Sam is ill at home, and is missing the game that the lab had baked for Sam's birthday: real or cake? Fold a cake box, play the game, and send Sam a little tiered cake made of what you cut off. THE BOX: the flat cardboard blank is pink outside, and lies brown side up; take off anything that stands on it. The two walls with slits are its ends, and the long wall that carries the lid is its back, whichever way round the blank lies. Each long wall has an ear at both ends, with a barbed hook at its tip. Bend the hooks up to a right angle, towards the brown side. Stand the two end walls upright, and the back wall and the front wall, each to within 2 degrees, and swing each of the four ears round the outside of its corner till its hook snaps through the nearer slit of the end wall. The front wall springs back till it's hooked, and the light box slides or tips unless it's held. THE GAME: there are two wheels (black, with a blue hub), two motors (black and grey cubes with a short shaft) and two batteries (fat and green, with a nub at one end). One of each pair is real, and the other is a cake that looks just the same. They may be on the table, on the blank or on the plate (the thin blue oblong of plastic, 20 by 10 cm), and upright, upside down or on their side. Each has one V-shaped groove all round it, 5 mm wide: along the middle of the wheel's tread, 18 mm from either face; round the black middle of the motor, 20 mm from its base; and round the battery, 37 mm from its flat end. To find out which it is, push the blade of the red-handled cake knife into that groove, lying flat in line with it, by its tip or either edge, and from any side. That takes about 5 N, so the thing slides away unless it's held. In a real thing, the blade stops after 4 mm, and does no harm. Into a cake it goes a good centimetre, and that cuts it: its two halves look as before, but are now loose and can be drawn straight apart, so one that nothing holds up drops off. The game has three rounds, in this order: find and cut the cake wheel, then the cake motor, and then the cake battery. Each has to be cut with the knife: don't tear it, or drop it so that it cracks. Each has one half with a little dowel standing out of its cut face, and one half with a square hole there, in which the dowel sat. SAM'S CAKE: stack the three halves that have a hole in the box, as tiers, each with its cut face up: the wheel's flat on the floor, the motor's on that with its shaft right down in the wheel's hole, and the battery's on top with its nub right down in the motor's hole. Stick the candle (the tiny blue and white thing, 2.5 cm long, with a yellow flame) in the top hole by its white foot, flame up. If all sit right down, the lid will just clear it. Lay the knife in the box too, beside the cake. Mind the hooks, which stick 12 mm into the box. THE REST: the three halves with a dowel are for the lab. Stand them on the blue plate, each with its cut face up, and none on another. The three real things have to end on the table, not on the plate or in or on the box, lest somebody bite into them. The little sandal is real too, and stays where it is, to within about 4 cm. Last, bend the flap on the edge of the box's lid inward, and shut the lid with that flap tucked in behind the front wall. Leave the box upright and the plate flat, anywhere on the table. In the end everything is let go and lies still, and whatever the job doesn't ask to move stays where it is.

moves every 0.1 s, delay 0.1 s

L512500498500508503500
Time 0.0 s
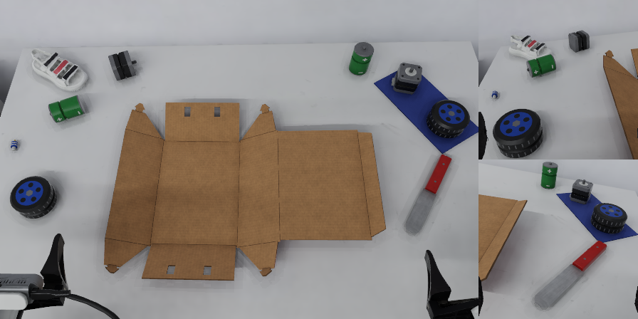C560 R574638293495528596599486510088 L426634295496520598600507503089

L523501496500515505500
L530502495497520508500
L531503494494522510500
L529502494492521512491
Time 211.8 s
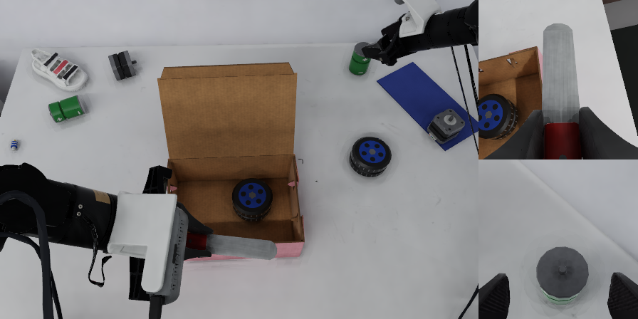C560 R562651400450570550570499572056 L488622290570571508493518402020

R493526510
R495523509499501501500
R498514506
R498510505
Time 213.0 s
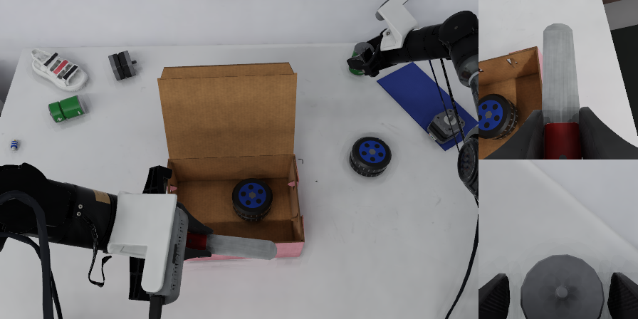C560 R558663404449570550570500572056 L488622290570571508493518402020

R501502502
R501502501
R501502501
R501502501
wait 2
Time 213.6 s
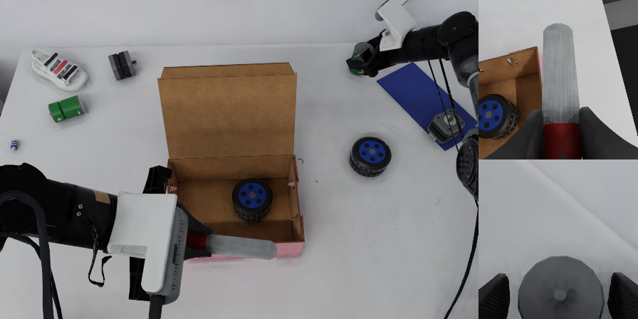C560 R558664404449570550570500571056 L488622290570571508493518402020

hold
hold
R500500500500500499460 L494504500497496497490
R500500500500500500460 L489508500495491493490
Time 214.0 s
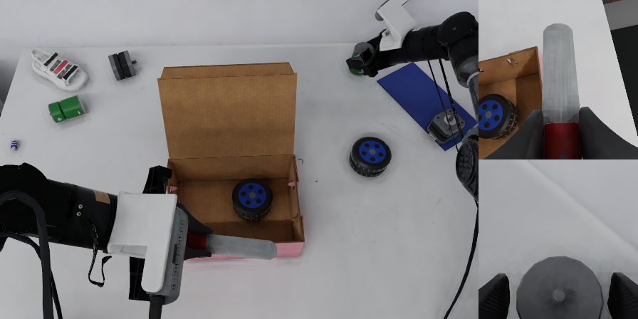C560 R558664404449570550570500571050 L488623290570571508494518402020

R500500500500500500460 L485511500493489490490
R500500500500499499462 L485510499494488488490
R500500500500499500462 L486509500494487487490
R500500499500500500462 L486509499494487487490
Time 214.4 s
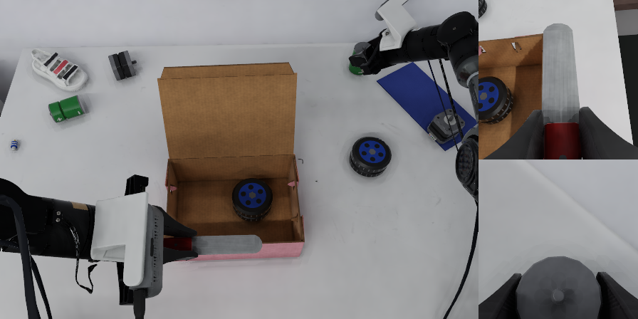C560 R558664405449570550571500571039 L483627291575565513509510401020

R500492498 L486509499493488487490
R499484497 L486509498493489487490
R499477497 L493504496495494490490
R499470498 L499500494497498493490
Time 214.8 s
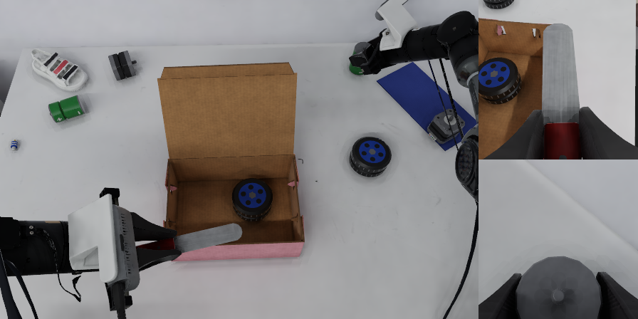C560 R559664404450571550571501571039 L476631292579557523527502404020

R495466490501497500490 L504497493498502496490
R491465482502494500490 L504497492498503497490
R487468472502492499490 L504498492498503497490
R483470467501490500490 L504498492498503497490
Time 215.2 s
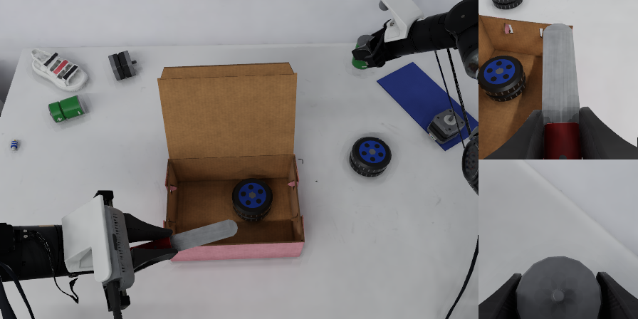C560 R558655401449572548569501573039 L476631292580555525529501404020

R481473466501490500490 L504498493498503498490
R480475465502491501490 L503499496
R479478462501490501490 L501499498
R479480462501490501490
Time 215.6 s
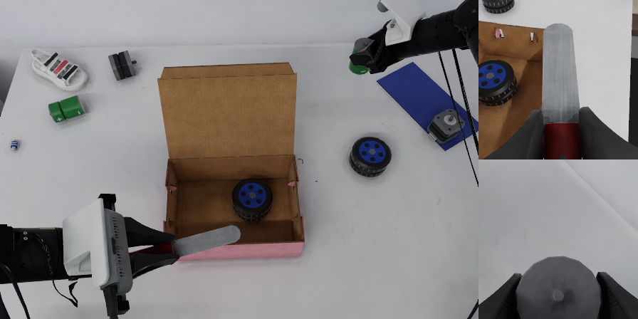C560 R553647389445572542561500579039 L477631290581554522527499404020

R479483462501491501490
R479486461500490501490
R479488461500490501490
R478490460500490501490
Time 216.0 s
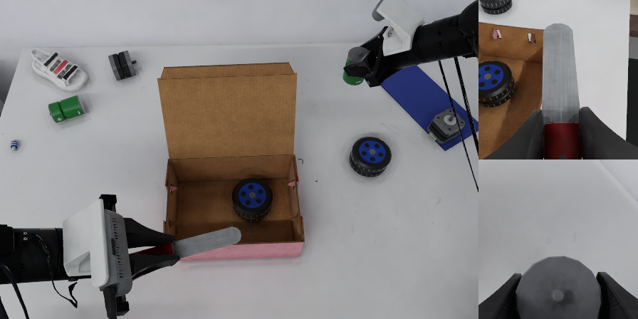C560 R547640377441571538554499584039 L477631290582554522526499404020

R477493458499490502490
R477495457498490502490
R477497457498490502490
R478498457497490502490
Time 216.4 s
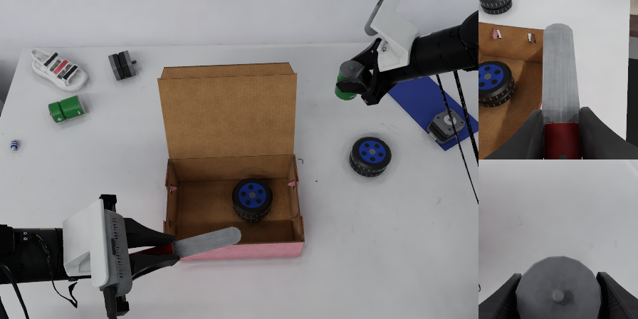C560 R541636365438571534545497589039 L477631290582554522526499404020

R478500457497490502490
R477501456497489502490
R477503455496489502490
R476504454496489502490
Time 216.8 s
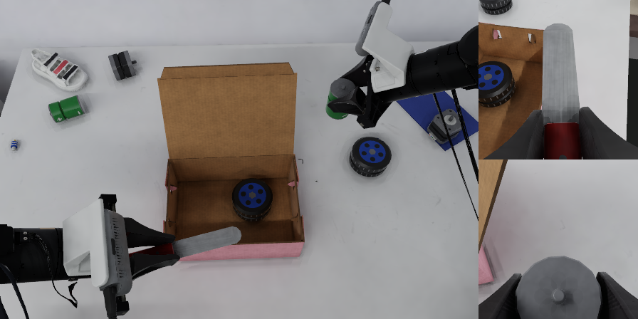C560 R536632352436571529537496593039 L477630290582554522526499403020

R476505453495489502490
R476506453495488502490
R477507454494488502490
R477509453494488502490
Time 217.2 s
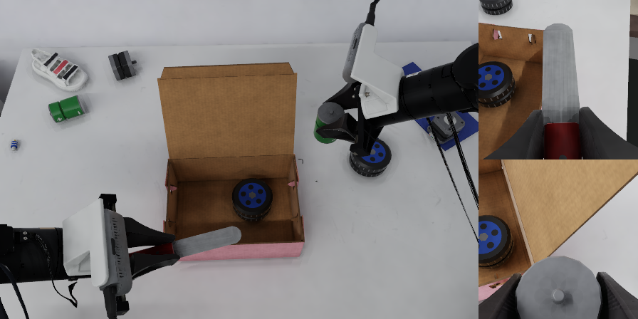C560 R529630339434571523528494596039 L477630290582554522526499403020

R477510452494489502490
R477510453494489502490
R477511454493489502490
R478511455493489501490
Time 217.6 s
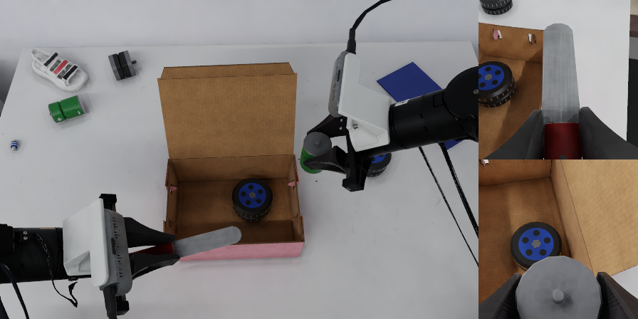C560 R523629325431571517518494598039 L477630290582554522526499403020

R478512454493490501490
R479513456493490501490
R481514461493491500490
R484514468493493500490
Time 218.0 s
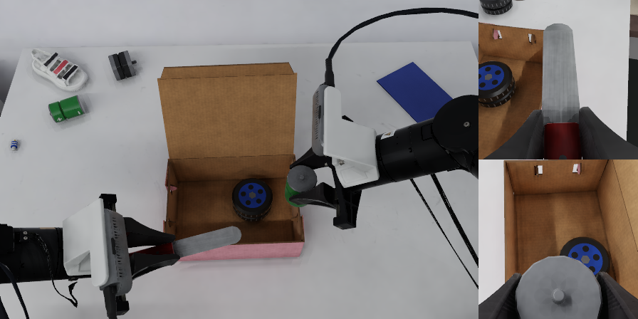C560 R517628311430571509507494600039 L477630290582554522526499403020

R490514480493496500490
R491514483492497500490 L506500501
R491514484492497500490 L510500502
R491514483492497500490 L512500505
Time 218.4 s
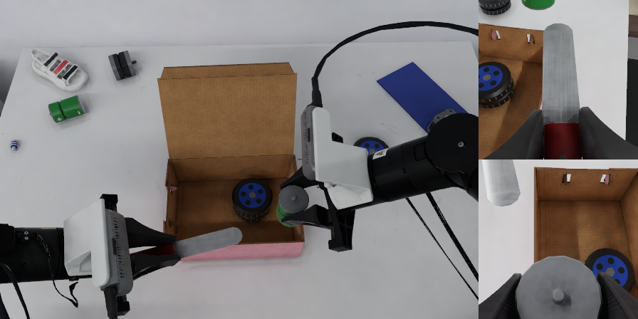C560 R514628304429570506501493600039 L478631290582554521525499403020

R492515486492498500490 L509500507
R495515490492499500490 L508500507
R496515495492499499490 L508499506
R497514496492499499490 L508499506
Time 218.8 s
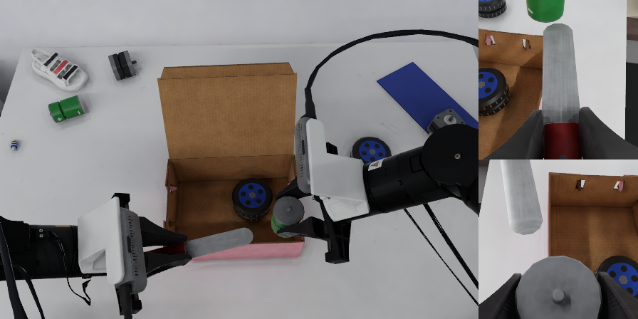C560 R512628301429570504499493600039 L481631290582554520524498403020

R497514497492499499490 L508498507
R497514497492500499490 L508498507
R497514498492500499490 L506498506
R497513498493500499490 L503499505
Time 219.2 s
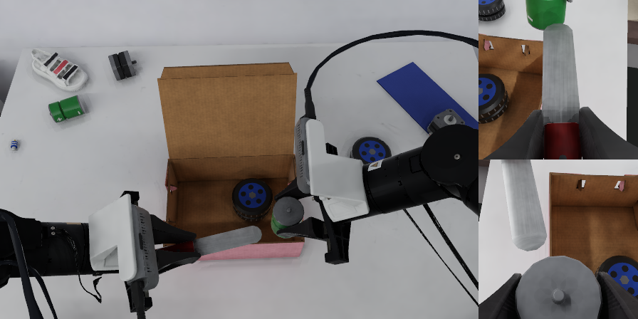C560 R512629301429570504499494600039 L484631291582554520524498403020

R498510498495499500490 L501499505
R499505498497499500490 L500498504
R500503497 L500498504
R501501497 L500498504
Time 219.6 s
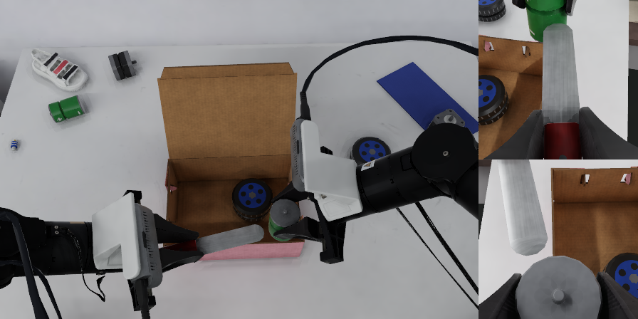C560 R512631301429571501500499600039 L484631292582554520525498403020

R500501497 L500498503
R500500498 L500498502
hold
hold
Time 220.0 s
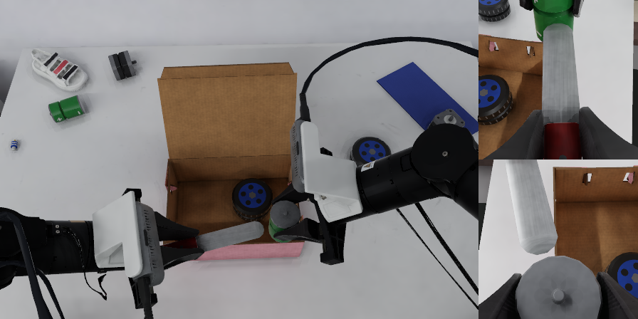C560 R512631301429571500500500600039 L484631292581554521526499404020

hold
hold
hold
hold
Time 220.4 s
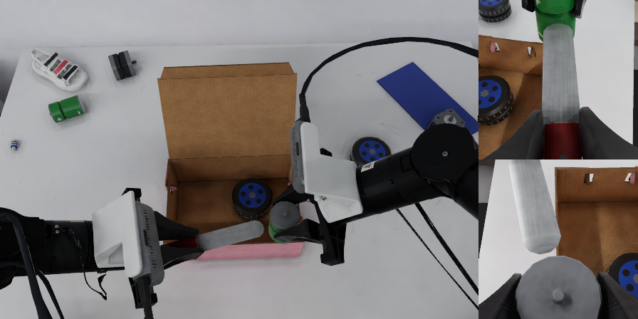C560 R512631300429571500499500600039 L484631292581554522526499404020

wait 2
L502501501
L505502502
L505502502
L504502503
L503502503
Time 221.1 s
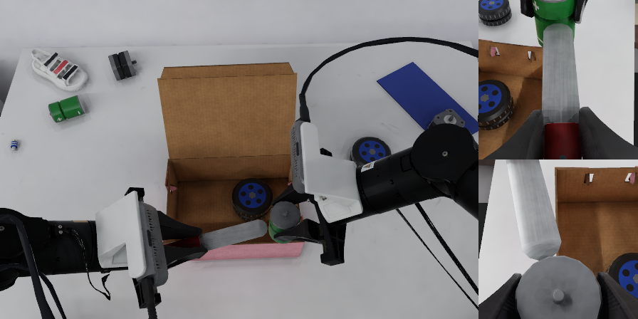C560 R512631300429571500499500600039 L486630293582553522526500404020

L501503502
L501503501
L501503501
L502503501
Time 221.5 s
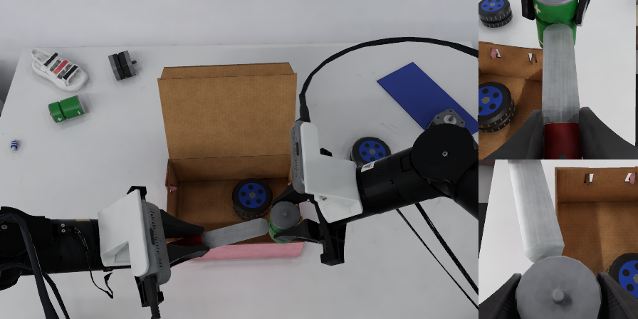C560 R512631300429571500499500600039 L486630293582553522526500404020

L503502502
L503501501
L502501501
hold
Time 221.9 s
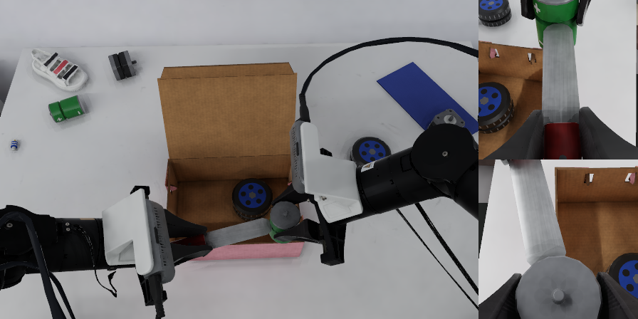C560 R512631300429571500499500600039 L487631293582554522526500404020

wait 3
L501500500
hold
L502500501
L503500501
